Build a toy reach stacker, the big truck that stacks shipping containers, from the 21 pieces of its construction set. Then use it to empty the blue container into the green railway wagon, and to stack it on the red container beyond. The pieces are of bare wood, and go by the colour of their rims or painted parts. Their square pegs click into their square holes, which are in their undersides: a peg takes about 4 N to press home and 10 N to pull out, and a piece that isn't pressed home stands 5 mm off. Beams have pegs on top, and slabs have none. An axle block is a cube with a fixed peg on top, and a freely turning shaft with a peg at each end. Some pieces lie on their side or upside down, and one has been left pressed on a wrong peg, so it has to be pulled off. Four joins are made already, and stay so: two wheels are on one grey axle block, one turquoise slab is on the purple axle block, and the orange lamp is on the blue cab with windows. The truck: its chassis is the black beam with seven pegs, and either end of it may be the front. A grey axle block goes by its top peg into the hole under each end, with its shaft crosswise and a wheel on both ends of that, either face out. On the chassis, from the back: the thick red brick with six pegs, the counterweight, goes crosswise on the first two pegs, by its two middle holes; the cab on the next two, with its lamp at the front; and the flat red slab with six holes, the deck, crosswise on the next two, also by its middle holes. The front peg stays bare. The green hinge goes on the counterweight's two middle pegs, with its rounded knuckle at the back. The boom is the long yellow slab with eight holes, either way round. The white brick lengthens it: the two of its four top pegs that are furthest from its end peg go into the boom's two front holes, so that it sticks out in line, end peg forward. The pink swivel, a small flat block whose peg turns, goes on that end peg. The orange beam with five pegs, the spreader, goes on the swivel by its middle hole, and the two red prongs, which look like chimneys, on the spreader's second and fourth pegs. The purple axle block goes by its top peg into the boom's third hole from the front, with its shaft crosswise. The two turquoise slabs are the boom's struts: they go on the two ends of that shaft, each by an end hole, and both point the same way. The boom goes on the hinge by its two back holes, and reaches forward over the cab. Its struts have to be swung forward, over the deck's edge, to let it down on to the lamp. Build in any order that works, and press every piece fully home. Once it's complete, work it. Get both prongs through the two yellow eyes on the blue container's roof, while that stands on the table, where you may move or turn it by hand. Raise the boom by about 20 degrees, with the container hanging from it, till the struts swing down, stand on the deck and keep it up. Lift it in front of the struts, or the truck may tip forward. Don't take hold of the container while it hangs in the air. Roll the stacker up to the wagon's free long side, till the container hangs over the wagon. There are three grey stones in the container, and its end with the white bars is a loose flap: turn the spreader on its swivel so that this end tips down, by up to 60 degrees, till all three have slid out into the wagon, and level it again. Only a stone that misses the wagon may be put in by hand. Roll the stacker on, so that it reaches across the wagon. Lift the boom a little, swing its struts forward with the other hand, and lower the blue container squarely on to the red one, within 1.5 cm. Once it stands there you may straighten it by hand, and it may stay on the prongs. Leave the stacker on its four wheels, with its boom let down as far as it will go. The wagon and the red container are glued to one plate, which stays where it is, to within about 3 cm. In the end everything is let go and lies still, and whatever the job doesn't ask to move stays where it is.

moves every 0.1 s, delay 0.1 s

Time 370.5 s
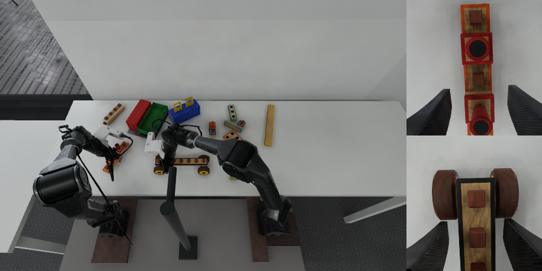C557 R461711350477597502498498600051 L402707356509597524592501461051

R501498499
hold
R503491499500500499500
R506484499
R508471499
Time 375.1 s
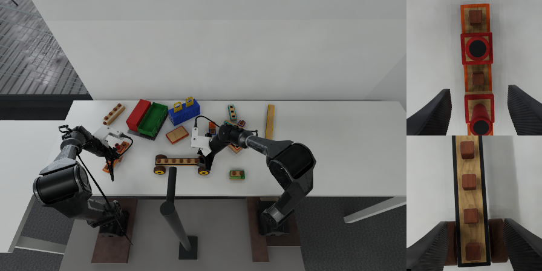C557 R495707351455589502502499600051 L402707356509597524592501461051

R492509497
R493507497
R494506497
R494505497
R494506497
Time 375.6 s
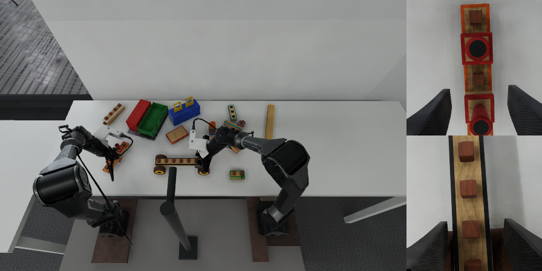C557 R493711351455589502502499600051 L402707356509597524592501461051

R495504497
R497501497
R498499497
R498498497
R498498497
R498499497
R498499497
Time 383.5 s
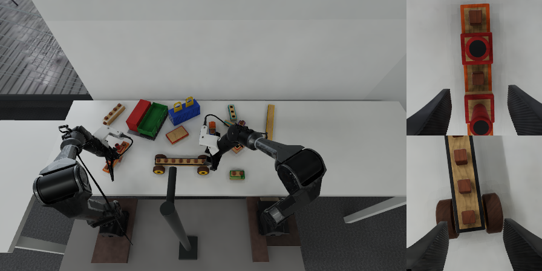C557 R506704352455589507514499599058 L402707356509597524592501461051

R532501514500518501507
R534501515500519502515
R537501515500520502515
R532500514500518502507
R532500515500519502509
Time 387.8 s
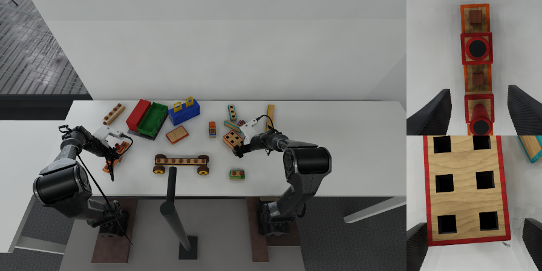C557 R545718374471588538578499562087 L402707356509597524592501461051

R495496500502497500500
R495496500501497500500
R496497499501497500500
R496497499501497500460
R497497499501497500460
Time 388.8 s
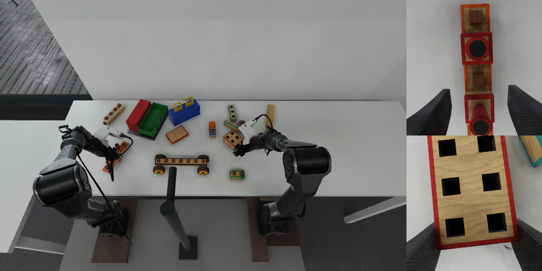C557 R544717374471588538577498564064 L402707356509597524592501461051

hold
R497484501499501502490 L502499511504505505506
R494469501498503504490 L505498521508509510506
R496474501498503503490 L503498519508508509500
R490478501494506507490 L505496523511508510506
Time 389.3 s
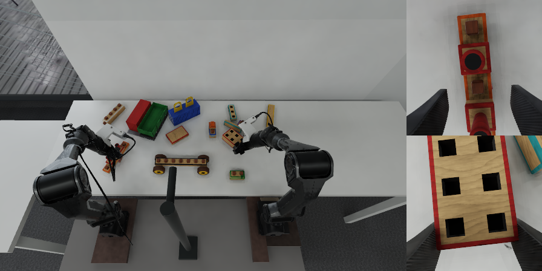C557 R542710374468588536577502563064 L403707360505596528589509455057

R483481502491509511490 L508494527513510511506
R478479503488512514490 L514492532515513513508
R476479503487513515490 L517489534517514513506
R475480503486513516490 L521486534519514512508
R474481503486513516490 L523484534520515510506
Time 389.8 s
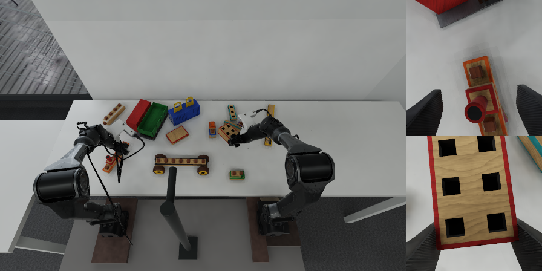C557 R534702374458587528583524550064 L410705371498590543576529442070

R474482503485513517490 L527481533521515509508
R473482503485514517490 L530478533521515508506
R480487503489511513490 L521481525517511506500
R479487503490510513490 L523479523517511504505
R478485503489510514490 L528477523518512503505
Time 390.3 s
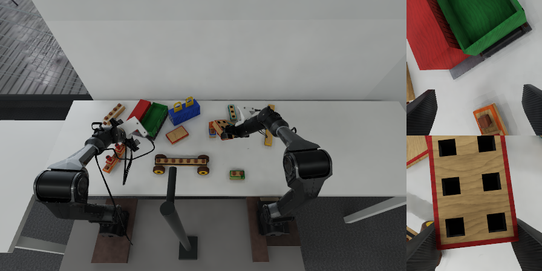C557 R526695375449583521584544532064 L420701380501581559562546436081

R480487503491509513490 L526478521517511503500
R478485503490510514490 L529475520518511503505
R477484504489510515490 L533473520520513502505
R479484504490509514490 L530474518519511501500
R478483503490510514490 L533471516519512500500
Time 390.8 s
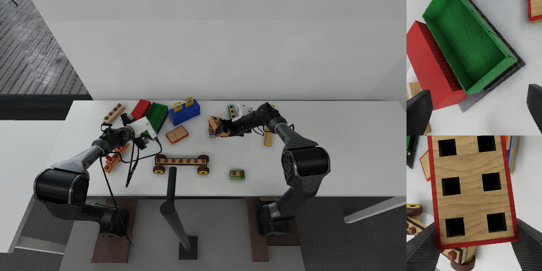C557 R519690376439578518580559515064 L432697385509572569549557434087

R476482503490510515490 L537469514520513498500
R477483503490509514490 L536469513519512498500
R477482503490509515490 L538467511520513497500
R477481503489510516490 L540465509520514497500
R478482503490509515490 L539466508520514497500
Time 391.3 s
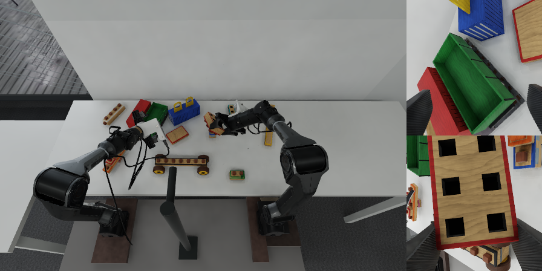C557 R512685377431571517572570498064 L446692387521562576538566436087

R477481503490509515490 L541464505520514495500
R476479503489510516490 L543463502520515494500
R477479503490509516490 L542463500519514493500
R477479504490509516490 L543462496519515492500
R477478504489509516490 L545461493519515491500
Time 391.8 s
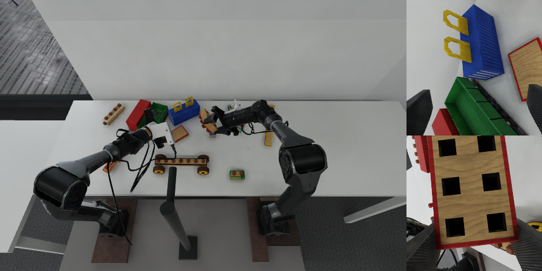C557 R505680377424563517560578481064 L460686386536550579529574440087

R477478504490510516490 L544461492518515491500
R478478504490510515490 L542460490517515491500
R480480505491509514490 L538461489516514491500
R483481505492508513490 L534463489515512490500
R485482505494507512490 L530464490514511490500
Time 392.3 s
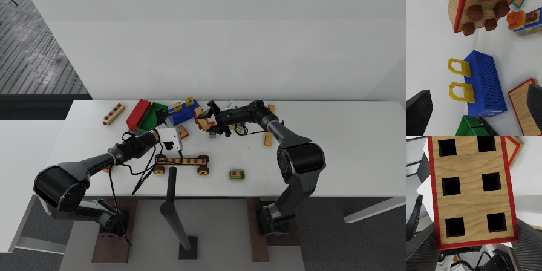C557 R498675378418555518547581465064 L474680382551540576522579444087

R487483505495506511490 L525467492513509491500
R487483505495506511490 L518470495511507491500
R488484504495506511490 L513472497510505492500
R488484504495506510490 L510474499509504492500
R488484504495506510490 L509474499509503493500
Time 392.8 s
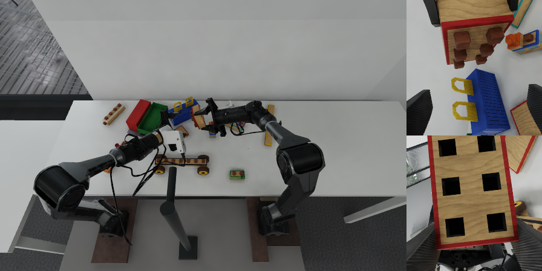C557 R495672379416549521538582458064 L478678380556536575521581445087

R489485503495505510490 L509474499509503492500
R489484503495505510490 L509475500509503493500
R490485503496505510490 L508478500507502493500
R492488502497504508490 L506483500506502495500
R495489502498502507490 L504488501504501496500
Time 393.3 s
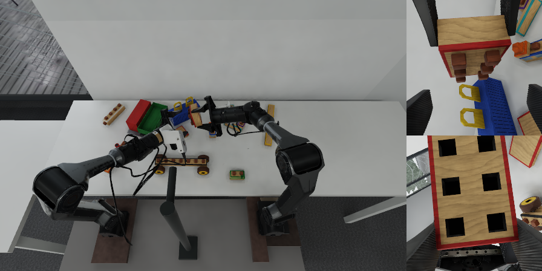C557 R492670379414546523531582453064 L480674380559529575523583449087

R496491501498502506490 L502493501502501498500
R497491501498501505490 L501497501
R497491501498501505490
R497493500499501504490 L499498501
R497494500499500503490 L499498501
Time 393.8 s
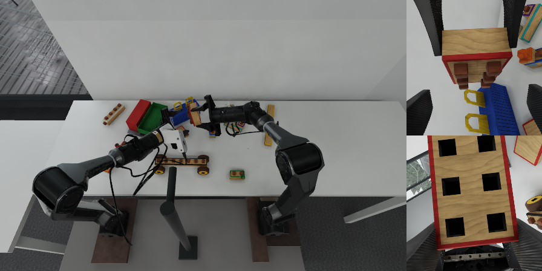C557 R491669380413543524528583451064 L481673379560527575524583450087

R498496499 L499499501
R499498499
hold
hold
hold
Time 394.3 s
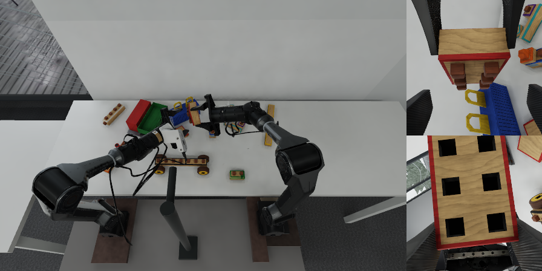C557 R491668380413542523527583450064 L481672380560527575524583451087

hold
hold
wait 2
L507500509503499500500
L513501516505499500500
L516502519505500500500
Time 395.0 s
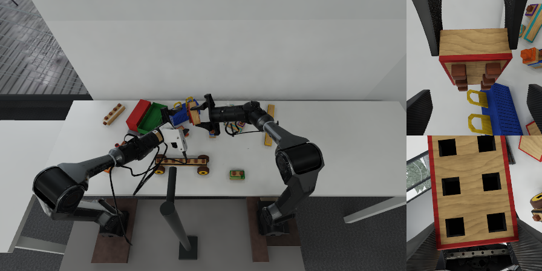C557 R491668380412542523526583450064 L482671382560524576525585453087

L514504514504500500500
L512504511
L511504509
L510504508
L510503507
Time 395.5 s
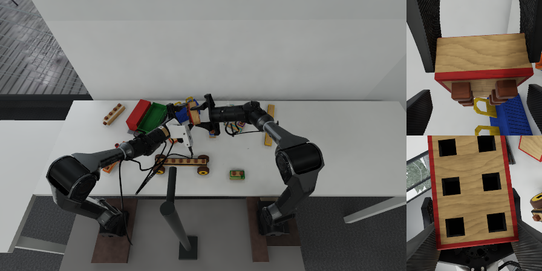C557 R491668380412542523526583450064 L486673388559522577525586456087

L509502506
L508502505
L507502504
L508502504
L506502503
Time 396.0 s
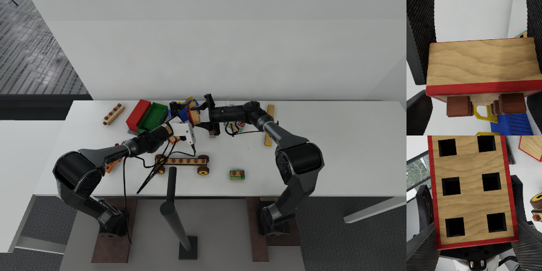C557 R491668380412542523526583450064 L488673390559523577524586456087

L505501501
L503500499501501499460
L503500499501501499460
L503500499501501499460
L502499499501500499460
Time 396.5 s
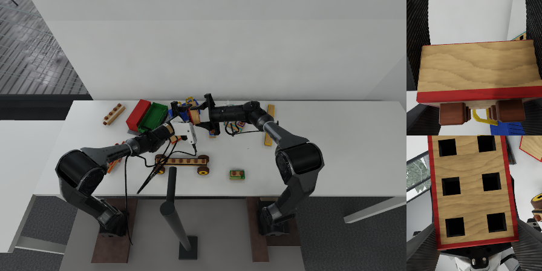C557 R491667380412542524526583451064 L489674391560522577524586456063

L502499499501500499460
L502499499501500500460
L502499499
hold
hold
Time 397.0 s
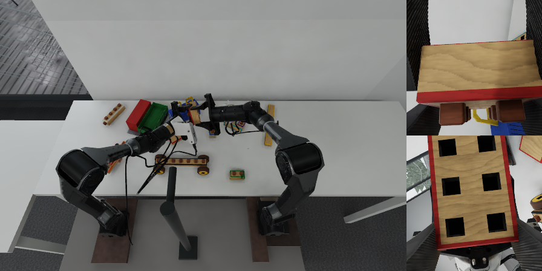C557 R491667380412542524527583451064 L489674391559522577525587456063

hold
hold
hold
R500500499500500501521
R500500499500500501521
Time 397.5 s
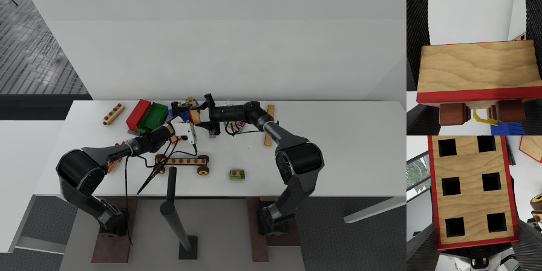C557 R491667380412542524527583451066 L489674391559522577525587457063

R500500499500500500517
L497500501
L496500502
L496500502
L497500502
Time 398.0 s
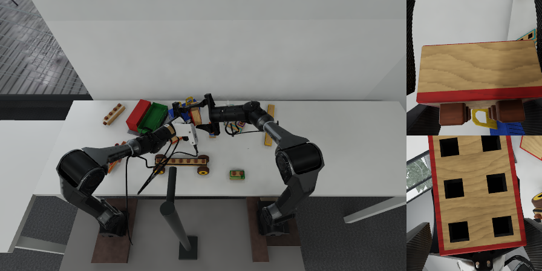C557 R490667380412542523526583450083 L490674390560521577524587457063

R508498498 L497500501
R515495497 L498500501
R525489493
R534485491
R526489493 L499487494498501500490
R514495496 L498473487496501501490
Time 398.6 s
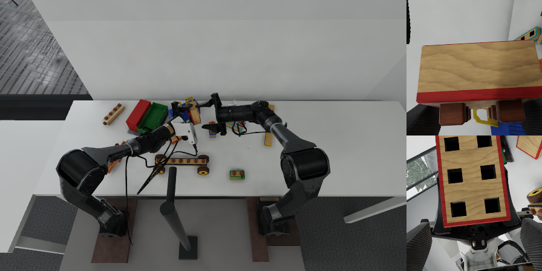C557 R499663377412541523526584452083 L490674390560522577525586456063

R506500499 L497464484495500501490
R504501501 L496466475492500502490
R503501502 L496473467489500502490
R501500502 L494480461486499503490
L496489472489499503490
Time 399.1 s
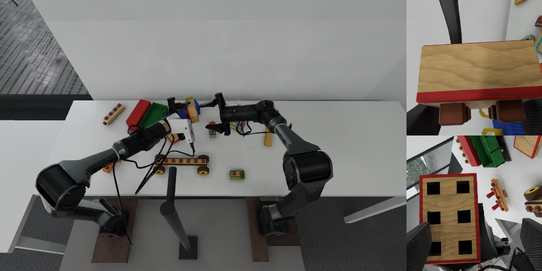C557 R500663377412542523527583451083 L487661380559531574523582447063

L489493474491497506490
L481495472492495509490
L477495471493494510490
L482501475496496516490
L488509479497499521490
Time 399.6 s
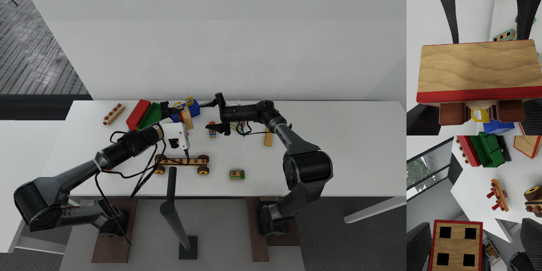C557 R500663377412542523526583451083 L481656368553542573519578441063

L495518484499503526490
L498522488501505528490
L502524491502506528490
L504527495503507529490
L504528497503508530490
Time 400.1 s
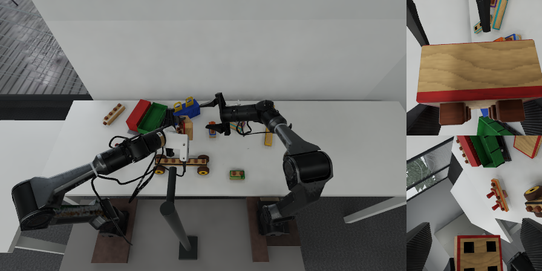C557 R500663377412542523526583451083 L483660361546555570491581442063

L504527497504508530490
L503526497505508530490
L502525497506508530490
L500523498507508530490
L499521498508508530490
